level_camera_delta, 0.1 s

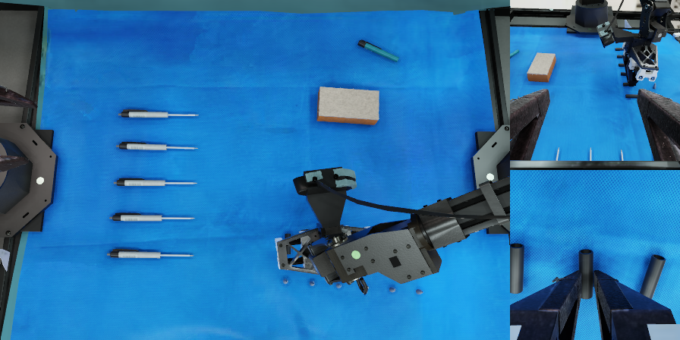R 111 758 56, -3 99 17, 99 1 13, 8. L -266 479 163, 100 6 -2, -2 -4 -100, 63. Camera 769, 1 97 24, 100 -1 0

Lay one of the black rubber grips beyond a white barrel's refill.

R500494501500500500492 L500500500500500500500
